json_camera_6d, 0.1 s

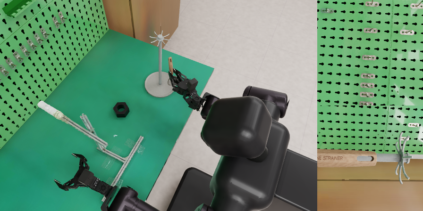R 79 -186 1361, -55 -79 28, 83 -48 28, 23. L -408 255 1011, -90 -40 16, 43 -80 43, 112. Camera 1323, 0 -52 -86
{"right": {"position": [0.079, -0.186, 1.361], "rotation": [0.086, -0.391, -0.916, 0.831, -0.479, 0.283], "gripper": 0.023}, "left": {"position": [-0.408, 0.255, 1.011], "rotation": [0.041, -0.456, -0.889, 0.426, -0.797, 0.429], "gripper": 0.112}}

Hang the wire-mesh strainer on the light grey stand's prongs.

{"right": {"position": [0.078, -0.189, 1.358], "rotation": [0.092, -0.385, -0.918, 0.833, -0.475, 0.282], "gripper": 0.000}, "left": {"position": [-0.408, 0.255, 1.011], "rotation": [0.041, -0.456, -0.889, 0.426, -0.797, 0.429], "gripper": 0.112}}
